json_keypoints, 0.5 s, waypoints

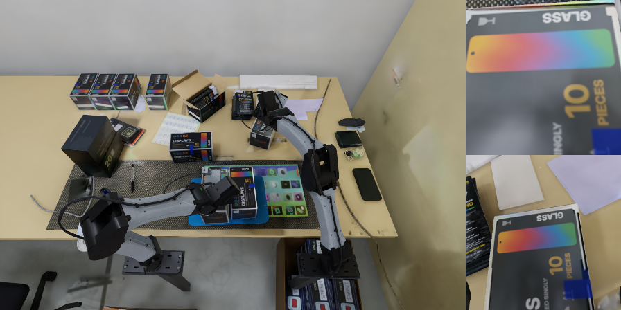R 597 -133 146, 75 -16 -65, -36 -91 -19, 98. L 238 103 98, 63 -1 -78, 3 -100 3, 91. Camera -169 30 925, 57 1 -82, 2 -100 0
{"right": {"points": [507.4, -113.5, 223.4, 618.3, -79.0, 157.2, 575.4, -186.2, 134.3]}, "left": {"points": [162.4, 103.4, 191.0, 239.5, 47.6, 99.3, 236.2, 158.1, 96.0]}}

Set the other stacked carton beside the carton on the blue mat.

{"right": {"points": [507.6, -109.8, 214.8, 615.0, -69.2, 146.2, 575.4, -177.8, 121.7]}, "left": {"points": [167.1, 97.8, 176.9, 253.6, 71.1, 90.7, 248.1, 140.8, 92.0]}}
